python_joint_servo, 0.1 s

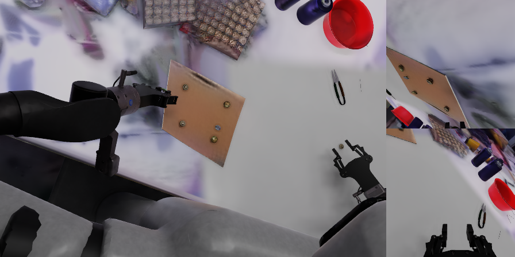R joints -3 74 -52 -66 11 -55 -6, 336 -415 63, 69 60 -40, 70 -41 58, 32. L joints -11 61 63 -116 86 -7 -19, 306 89 52, 45 -56 -69, 16 81 -56, 17. Camera 77 242 867, 20 -28 -94, 27 -90 33
right.servo_j([-0.060, 1.294, -0.904, -1.156, 0.193, -0.968, -0.098])
right.gripper.move(0.032)
left.servo_j([-0.183, 1.067, 1.096, -2.027, 1.509, -0.120, -0.338])
left.gripper.move(0.017)

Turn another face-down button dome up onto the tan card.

right.servo_j([-0.039, 1.256, -0.944, -1.066, 0.461, -1.018, 0.087])
left.servo_j([-0.215, 0.989, 1.127, -2.034, 1.661, -0.186, -0.423])
left.gripper.move(0.011)
